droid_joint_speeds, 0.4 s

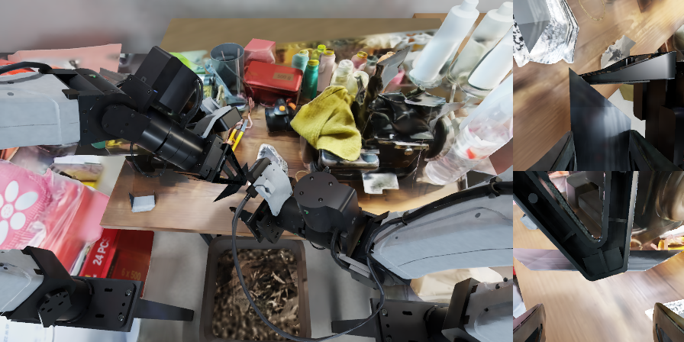R joints 59 96 19 55 -1 0, 194 21 72, 46 80 -39, 87 -50 0, 71. L joints -36 84 52 -32 34 -20, 207 42 120, -4 -67 -74, -39 -67 63, 36. Camera -14 -29 515, 51 7 -86, 7 -100 -4

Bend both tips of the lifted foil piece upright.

[0.00, 0.01, 0.00, 0.01, 0.00, 0.00, 0.26, 0.00, 0.00, 0.00, 0.01, 0.00, 0.01, 0.68]
